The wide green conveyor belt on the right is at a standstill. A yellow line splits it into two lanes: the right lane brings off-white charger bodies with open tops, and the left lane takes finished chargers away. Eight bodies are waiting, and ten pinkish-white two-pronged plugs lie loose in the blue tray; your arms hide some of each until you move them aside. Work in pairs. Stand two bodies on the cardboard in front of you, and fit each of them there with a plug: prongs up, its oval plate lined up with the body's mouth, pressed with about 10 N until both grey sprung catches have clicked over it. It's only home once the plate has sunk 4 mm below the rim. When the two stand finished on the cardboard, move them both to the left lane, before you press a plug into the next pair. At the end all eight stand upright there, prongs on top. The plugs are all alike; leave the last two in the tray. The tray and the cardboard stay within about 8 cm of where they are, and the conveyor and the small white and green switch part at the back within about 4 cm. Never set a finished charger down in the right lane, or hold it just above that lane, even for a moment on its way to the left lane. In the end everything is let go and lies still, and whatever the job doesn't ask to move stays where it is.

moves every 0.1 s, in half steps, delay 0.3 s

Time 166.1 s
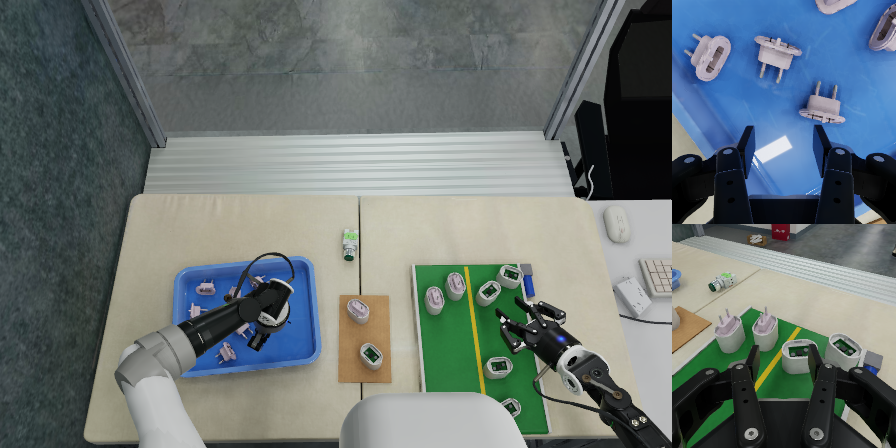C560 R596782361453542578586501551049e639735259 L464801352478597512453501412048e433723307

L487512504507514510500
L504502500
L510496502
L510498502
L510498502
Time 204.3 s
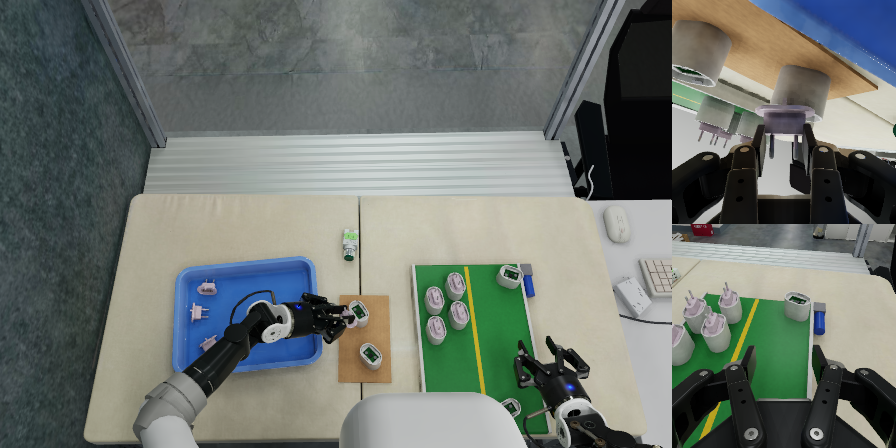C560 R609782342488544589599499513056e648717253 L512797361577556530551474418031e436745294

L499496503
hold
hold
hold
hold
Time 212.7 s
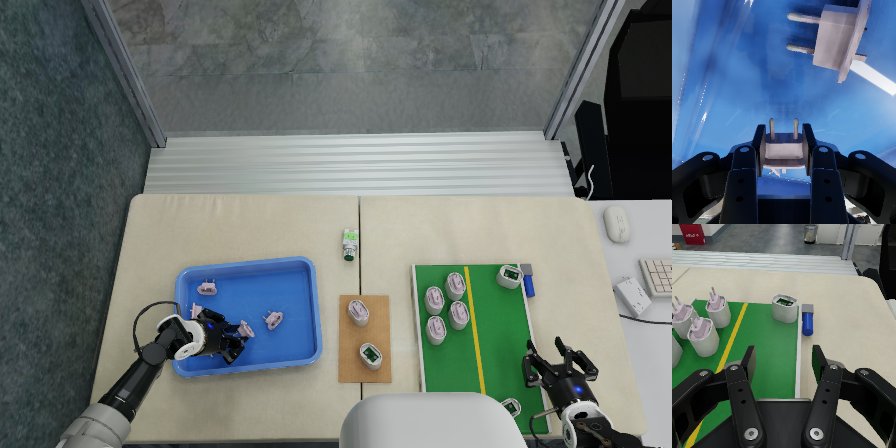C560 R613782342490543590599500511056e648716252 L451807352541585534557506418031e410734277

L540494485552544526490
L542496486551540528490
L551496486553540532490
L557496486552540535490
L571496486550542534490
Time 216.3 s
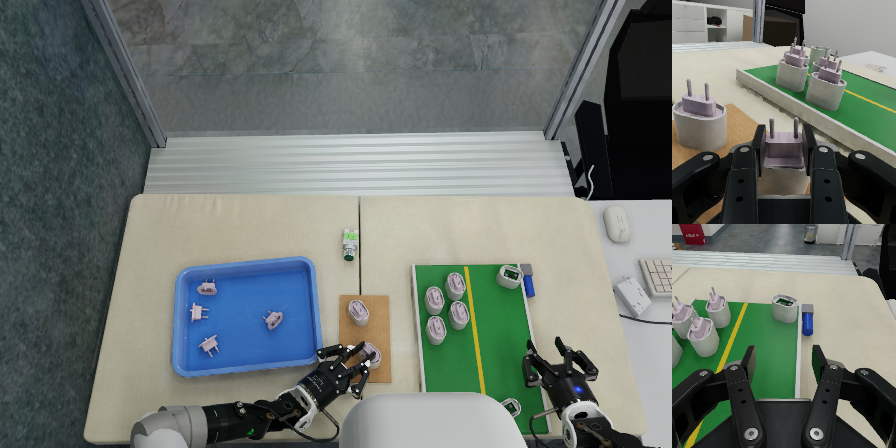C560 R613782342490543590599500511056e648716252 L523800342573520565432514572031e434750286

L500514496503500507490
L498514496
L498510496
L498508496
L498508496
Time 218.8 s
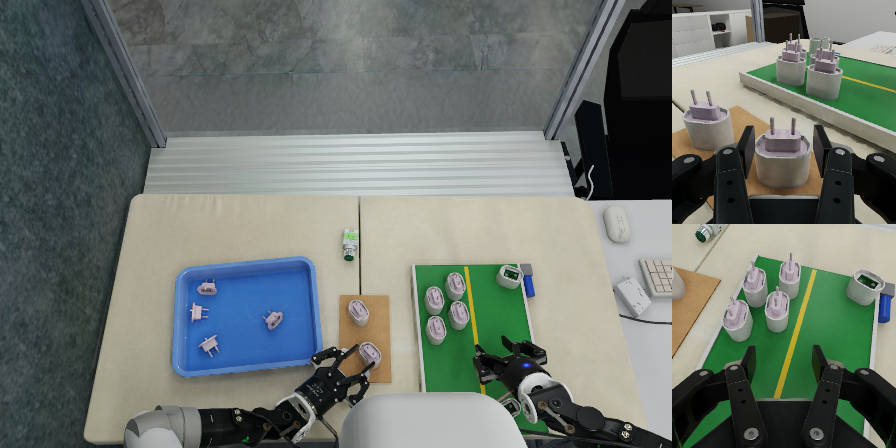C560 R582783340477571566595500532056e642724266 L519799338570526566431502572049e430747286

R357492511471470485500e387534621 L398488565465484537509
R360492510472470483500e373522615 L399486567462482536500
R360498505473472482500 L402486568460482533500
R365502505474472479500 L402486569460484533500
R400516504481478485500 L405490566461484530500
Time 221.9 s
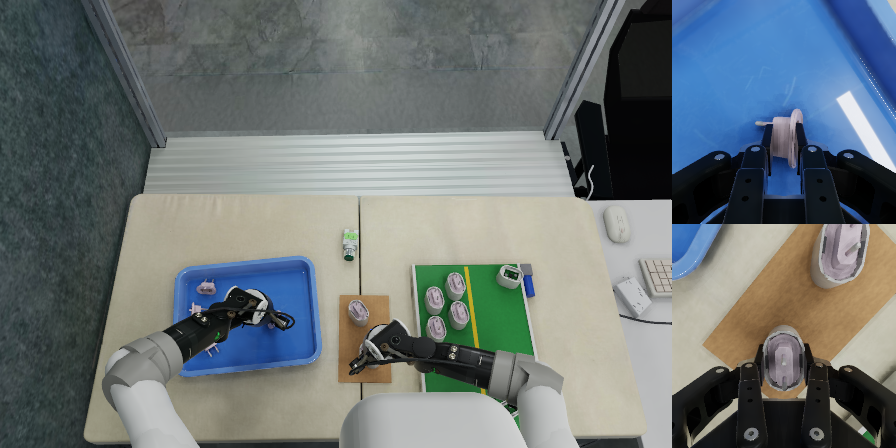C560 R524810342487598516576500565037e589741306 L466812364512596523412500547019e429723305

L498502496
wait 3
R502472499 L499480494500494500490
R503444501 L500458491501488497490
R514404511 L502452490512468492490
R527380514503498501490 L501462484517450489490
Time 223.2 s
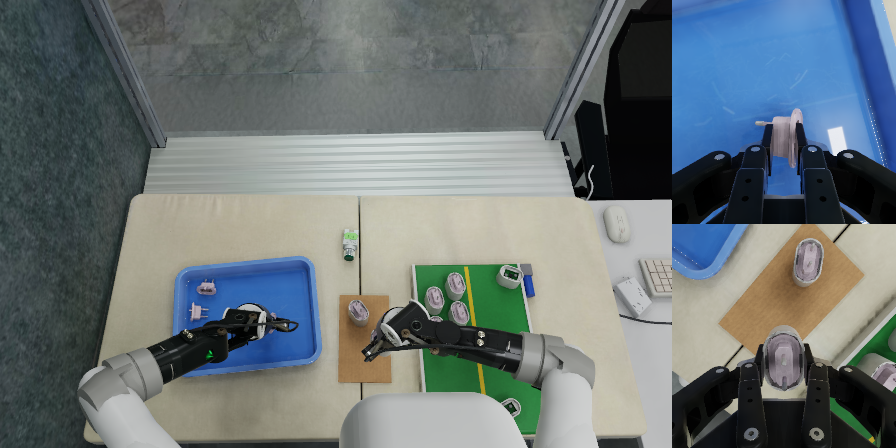C560 R532785342485598515574501567037e601730309 L464804357507593536400503509019e420723298

R636488496505540497490e594462446 L466494499494466501490
R619522498501552497490 L488494508496470500490
R602554500495560498490 L491482522499472503490
R564592500492548502490 L496486529499468503490
R535614503493534503490 L499496525498464501490
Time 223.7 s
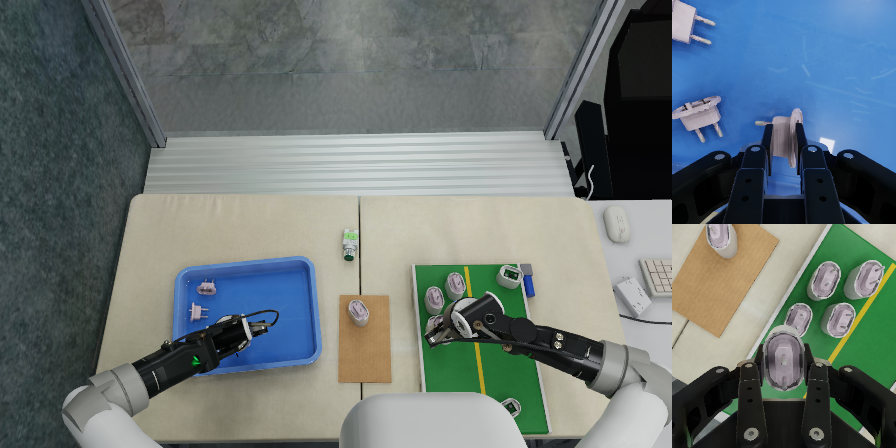C560 R560776345488597522584498554037e623720301 L450805349494596529405503470019e415725292

R512604497494518501490 L503518521498472501490
R502582495496508500490 L503536516498480501490
R499550498e485534487 L505536506497490499490e528504522
R499528498e489524487 L506522504e521488521
R497512499501500502514 L500498513504500503537
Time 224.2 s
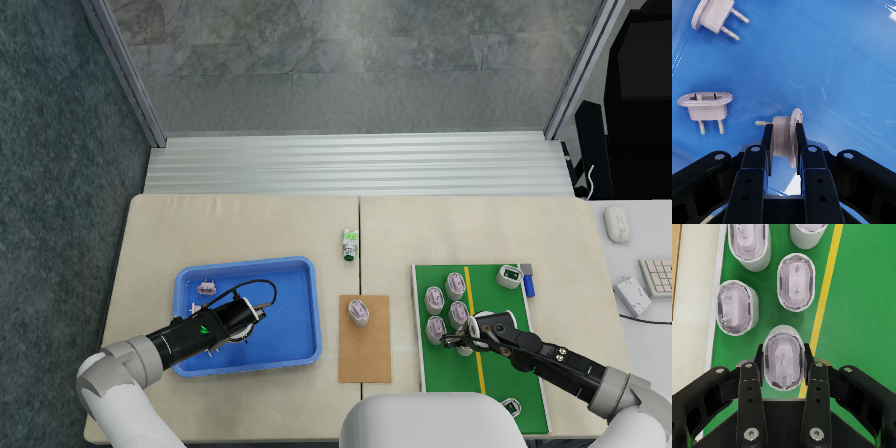C560 R576799346496598521598500519037e625730293 L448808352485597521419500442019e422718302

R498504501501500502514 L502496508504500503537
R499498503500500500511 L503496505502500499529
L504498505502500499510e506488508
L503496505e506488508
L503490512
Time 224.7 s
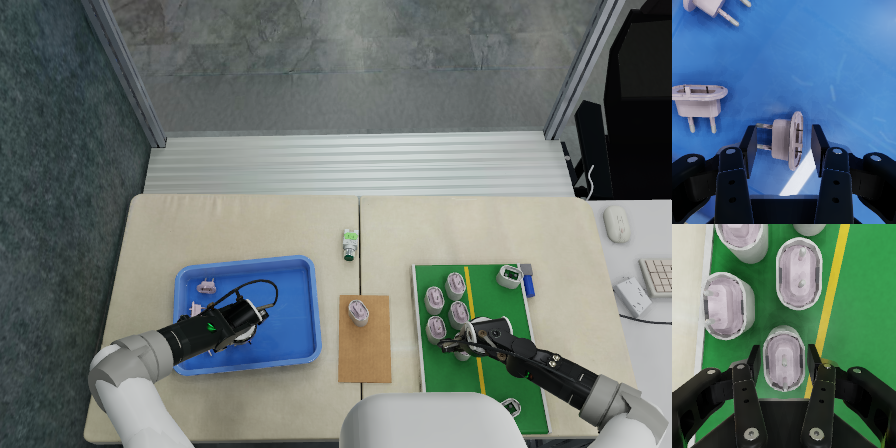C560 R576804345496598520598500518049e623735291 L448812352484597520420500439050e425719305

L503496505
hold
hold
hold
hold
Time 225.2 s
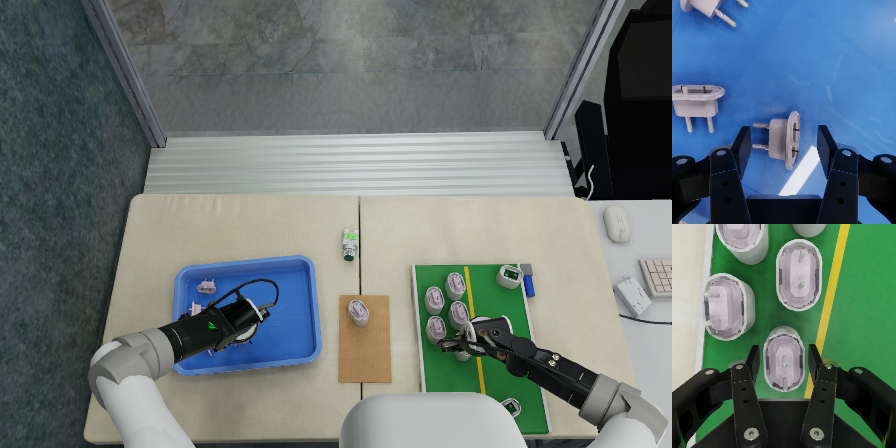C560 R576804346496598520598500518049e623735291 L449812353484597520420500439055e426717305

hold
hold
R499470498503498501500 L501474497
R497440495 L501448493
R472412502510494502500 L478442486513504509500
R444398509518488505500 L456448477526508516500e450458471
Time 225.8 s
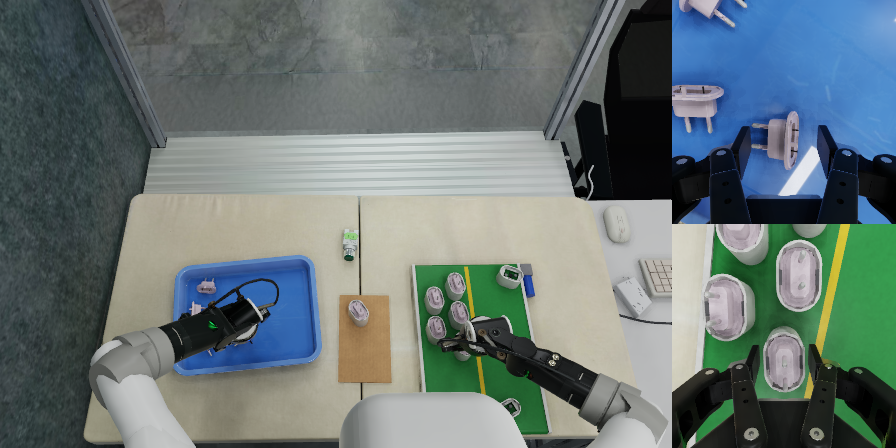C560 R575803345496598520598500519049e623734292 L449811353484597521420500439055e425716305

R403438520529478508511 L438474450524502517484e448470461
R374484530537472511511 L431488445525498519484
R356510523536468514507e429568505 L449522449514498511489
R358514520534468515500e427572495 L467546460
R367536515529472519500 L484530481e506498508
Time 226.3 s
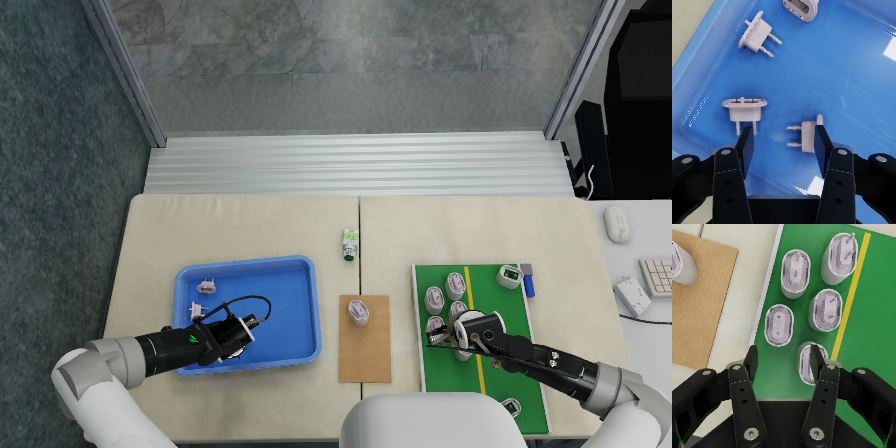C560 R561786349489593535596500529056e622731295 L441800347474589538418501442046e416710300

R375550516527474518500 L493512490e510486515
R419564508516484510500 L502494508
R453564505507490505500
R483540502
R494514496
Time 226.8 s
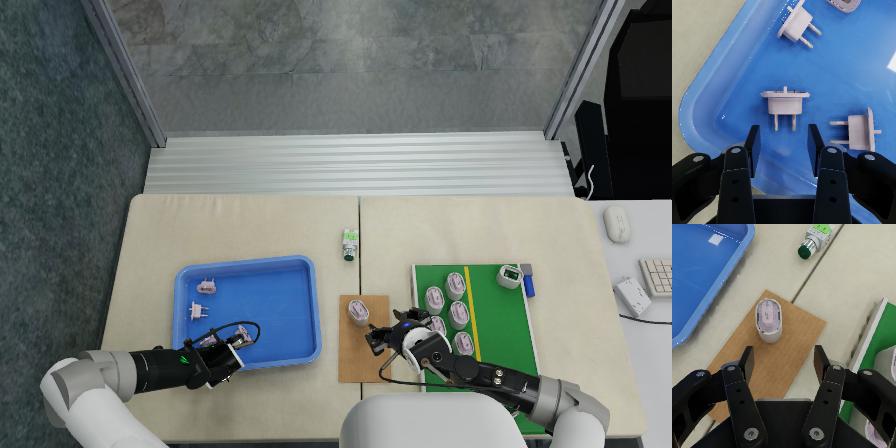C560 R531791355468577555586500551060e606745295 L435806341472587540419501441040e413710297

hold
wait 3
R485508520
R472516543
R464528553
R464540553
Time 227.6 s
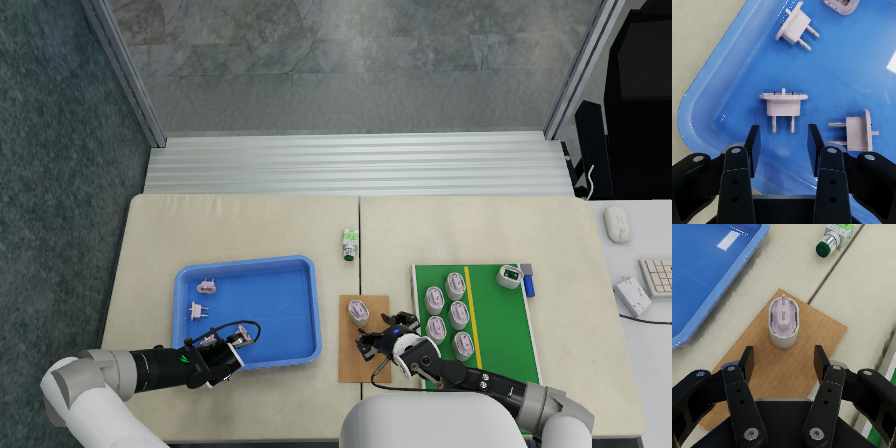C560 R524800356464575556584500555060e600749294 L435805341472587540419501442040e414710297

R474536535
R484522517
R495510507500502500461
R499500503500502500461
R501498502500500500473
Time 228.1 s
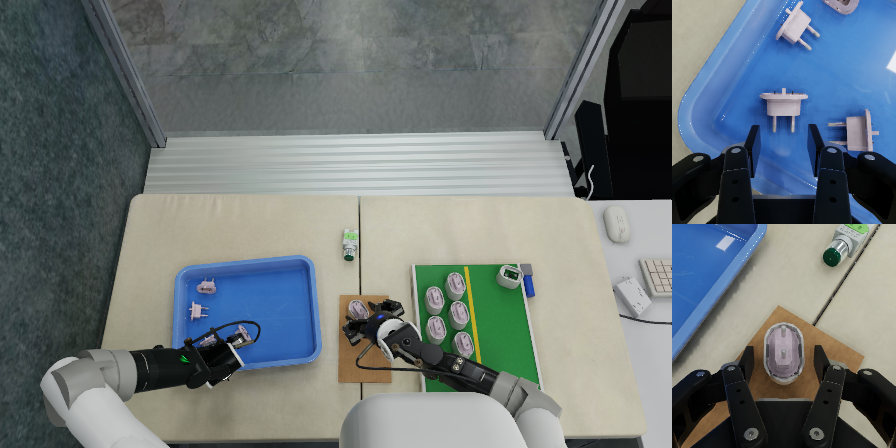C560 R518808367463575556584500555060e588750297 L435805341472587540419501442040e414710297

R500498500500500500485
R501498502500500500485
R501498502500500500485
R504472500
R507446497
R539434479503504501490
R570436457503506501490
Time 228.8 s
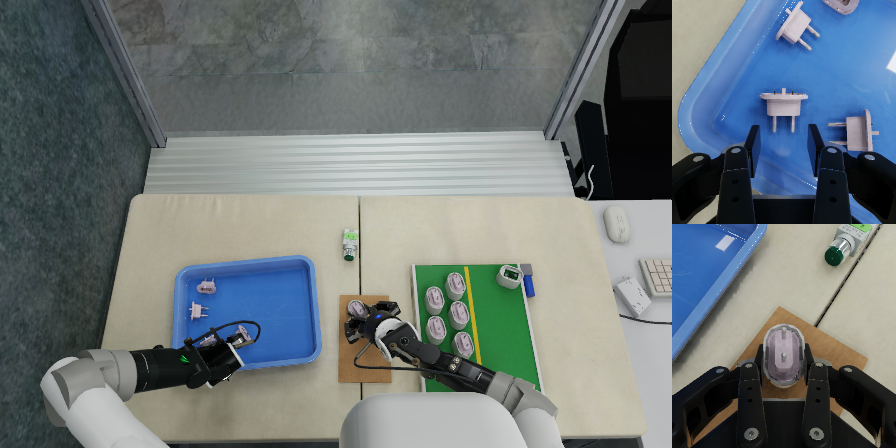C560 R517808367464575556584500555037e589750297 L435805341472587540419501442040e414710297

R599468439500508500490
R609490432500508500490
R616502424499510498490
R616500424499510498490
R611506426499508498490
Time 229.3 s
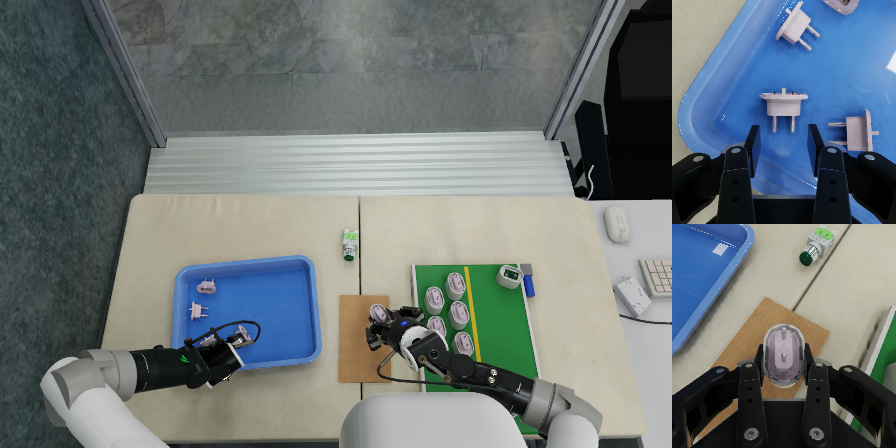C560 R531795357465574558586501551037e606747292 L435805341472587540419501442040e414710297

R606514429499508498490
R573534449497506499490
R542552468
R518542487e498514472
R508526494e494514483
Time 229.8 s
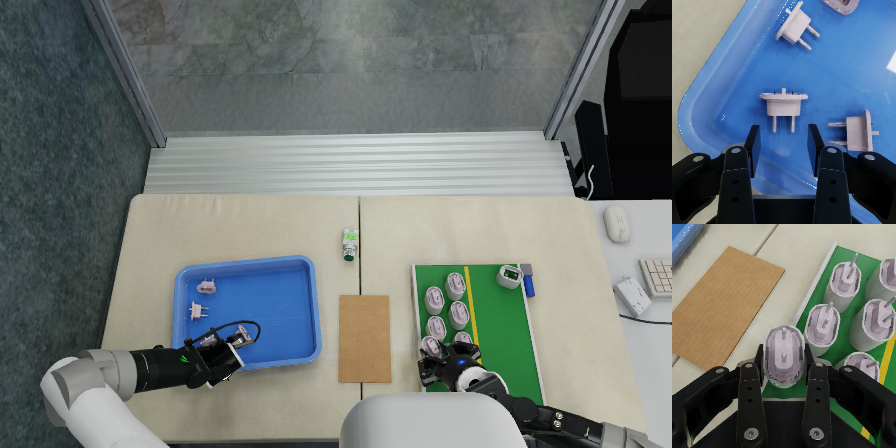C560 R558796340469574560589500545037e628742275 L435805341472587540419501442040e414710297

R499512498500502500514
R497504499502500499514
R498500501502500499511
hold
hold
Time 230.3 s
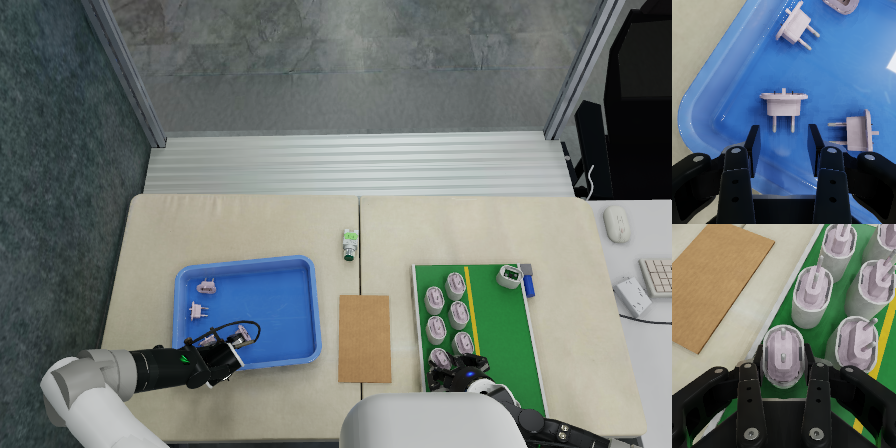C560 R562803337471575560590500544043e629743269 L435805341472587540419501442040e414710297

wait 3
R506474490497502504500
R513448480495504504500
R536430474478514515500
R552422470463524525500
R566438481456534524500
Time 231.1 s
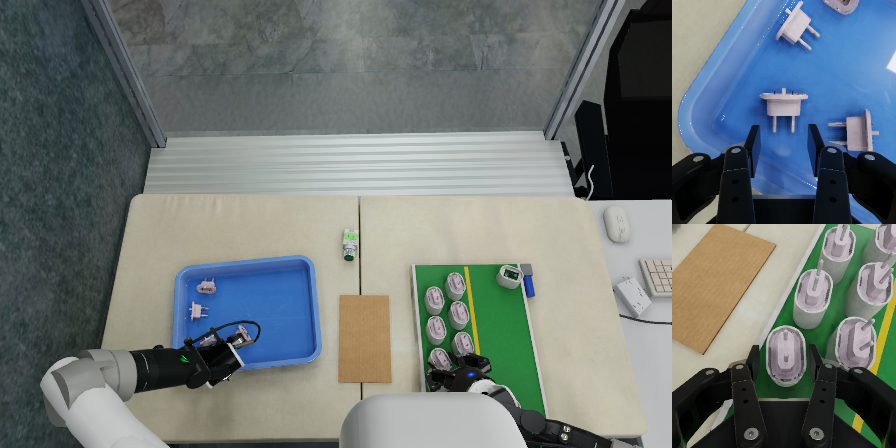C560 R562800336470575559590502543049e631742268 L435805341472587540419501442040e414710297

R566464486448540521500
R564482494450544515511
R563490501452548510511
R553494499460542504507
R544494503469536500500
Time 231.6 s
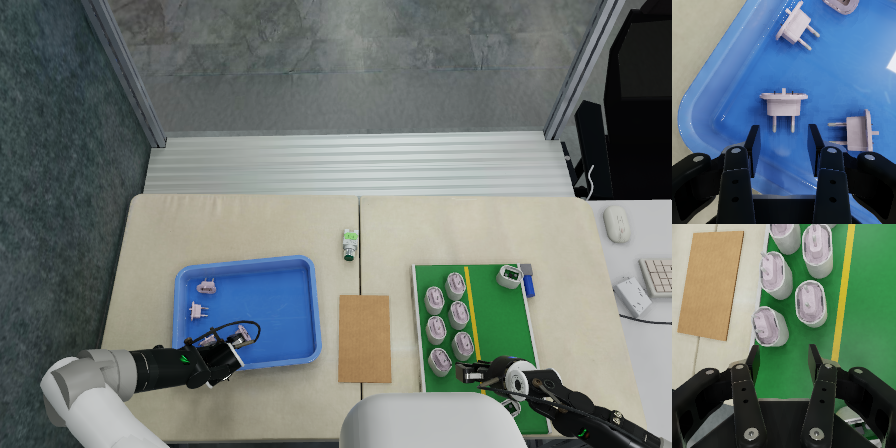C560 R575787329467588536595531509051e639731265 L435805341472587540419501442040e414710297

R539496499475530499500
R538496500479528497500
R552498493478530495500
R585492492474538488500e532372542
R617488475474534492500e534392497
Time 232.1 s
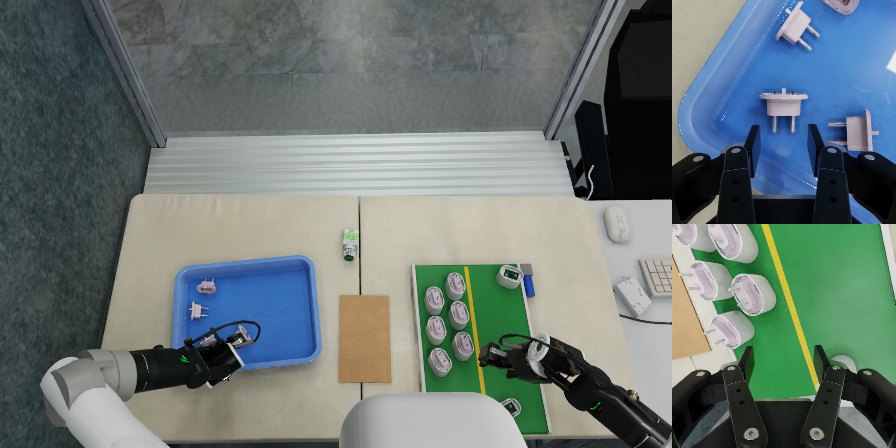C560 R587787328474595517590530469060e640729268 L435805341472587540419501442040e414710297

R629486464478522500500
R594496437468532516500
R557502426461546525500
R527512427456550524500
R509518436451548519500
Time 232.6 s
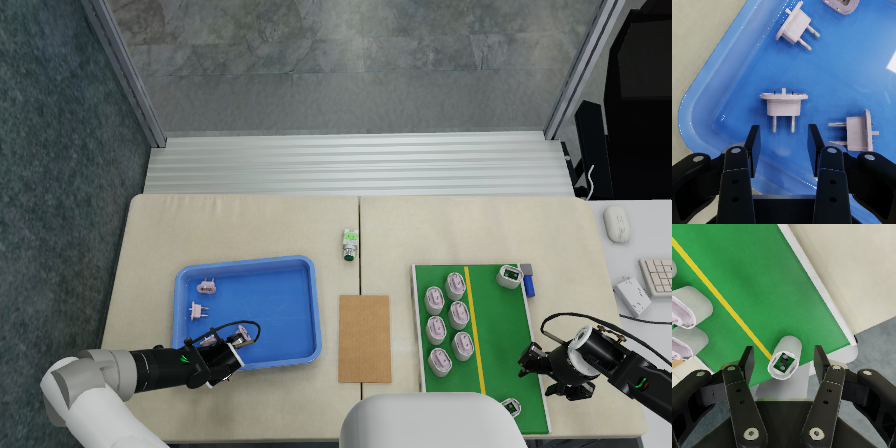C560 R608787318474597497578519440060e647706270 L435805341472587540419501442040e414710297

R495536453464532513500
R494550470477518507500
R495532485488508503500
R496510495
hold
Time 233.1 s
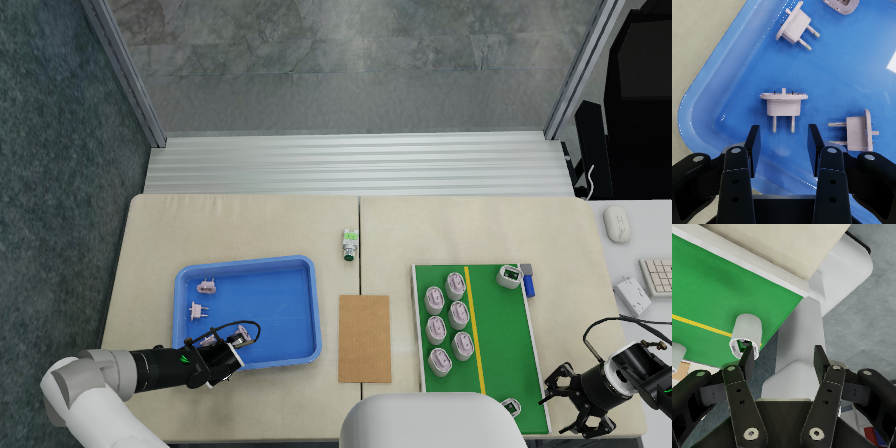C560 R613793303454586478548503412060e649705266 L435805341472587540419501442040e414710297

hold
R469504515
R441508529
R415524536
R407538538
R434536521e473532542
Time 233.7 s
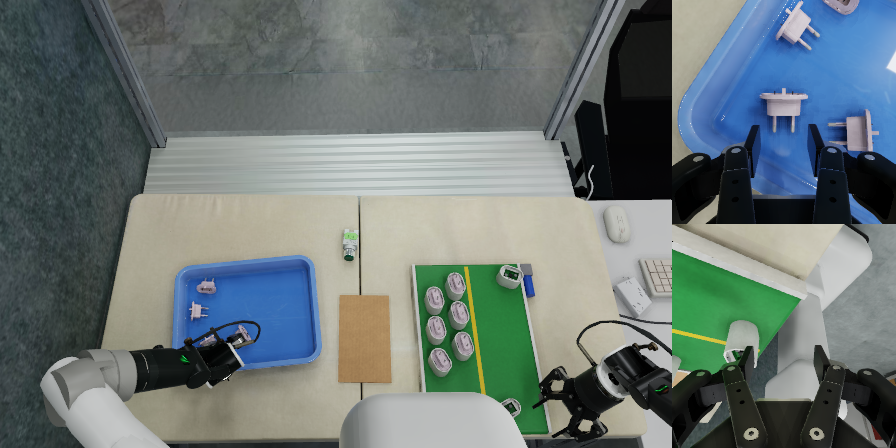C560 R611796303453585476545499411060e648709268 L435805341472587540419501442040e414710297

R469530504
R494514505501502497461
R495504503500502500461
R500500500500500500473e501488511
R500500500500500500485e501488511
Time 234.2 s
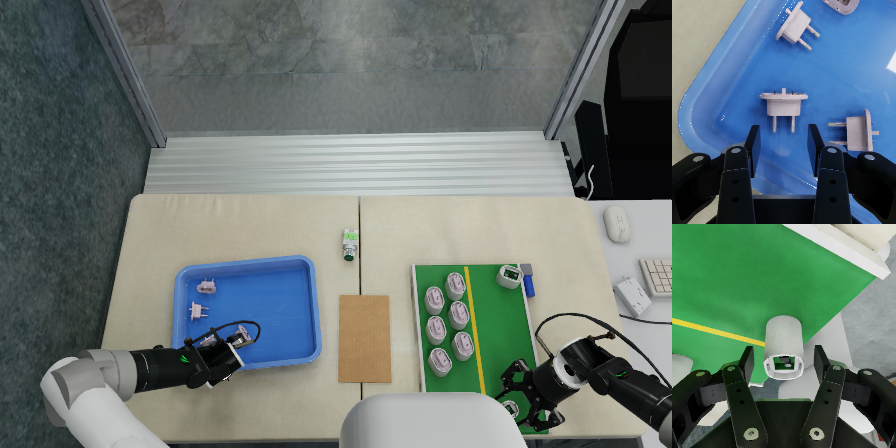C560 R594804309453585476545500411054e642718277 L435805341472587540419501442040e414710297

R504500503502500499485
R502500504502500499485
hold
hold
hold
